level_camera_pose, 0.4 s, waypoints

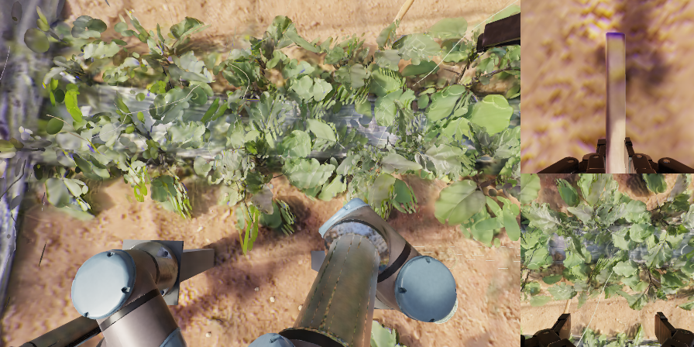R 366 337 288, 2 88 48, -100 2 0, 88. L -535 1320 -391, 1 100 1, 56 0 -83, 20. Camera 1470, -1 97 25, 100 1 0
R592584322502588548400502500088 L366830152501600501556500417020

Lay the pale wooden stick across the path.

L413819143501600500585500448000
